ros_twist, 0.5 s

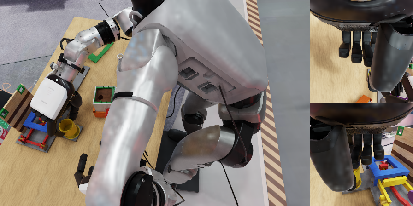R 265 124 228, -10 12 -99, 30 95 8, 43, tips 6 82 206, -10 177 199, -14 79 131, -32 79 122, -51 87 115. L 139 199 279, 56 -83 -7, -71 -52 48, 55, tips -54 -81 191, -71 -187 184, -50 -79 119, -66 -78 108, -83 -83 96. Camera -54 359 879, 8 -48 -87, -99 -17 0

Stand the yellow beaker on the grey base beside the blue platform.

right_twist: {linear: {x: -0.003, y: 0.000, z: -0.015}, angular: {x: -0.01, y: 0.02, z: 0.00}}
right_gripper: {position: 0.026}
right_thumb: {thumb_x: 0.000, thumb_y: 0.000, thumb_z: 0.000}
right_index: {index_x: 0.000, index_y: 0.000, index_z: 0.000}
right_middle: {middle_x: 0.000, middle_y: 0.000, middle_z: 0.000}
right_ring: {ring_x: 0.000, ring_y: 0.000, ring_z: 0.000}
right_little: {little_x: 0.000, little_y: 0.000, little_z: 0.000}
left_twist: {linear: {x: 0.000, y: 0.000, z: 0.000}, angular: {x: 0.00, y: 0.00, z: 0.00}}
left_gripper: {position: 0.062}
left_thumb: {thumb_x: 0.000, thumb_y: 0.000, thumb_z: 0.000}
left_index: {index_x: 0.000, index_y: 0.000, index_z: 0.000}
left_middle: {middle_x: 0.000, middle_y: 0.000, middle_z: 0.000}
left_ring: {ring_x: 0.000, ring_y: 0.000, ring_z: 0.000}
left_little: {little_x: 0.000, little_y: 0.000, little_z: 0.000}
